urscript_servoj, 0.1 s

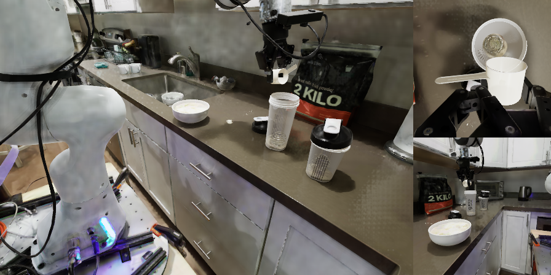R joints 63 11 -75 -106 2 114 -90, 588 -118 235, 5 -18 -98, -98 18 -8, 45. Camera -23 -491 408, 56 66 -50, 76 -65 0
servoj([1.0973, 0.1886, -1.3120, -1.8483, 0.0317, 1.9881, -1.5703])
rq_move(123)

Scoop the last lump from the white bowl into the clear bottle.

servoj([1.0971, 0.2026, -1.3131, -1.8390, 0.0287, 1.9927, -1.5799])
rq_move(241)
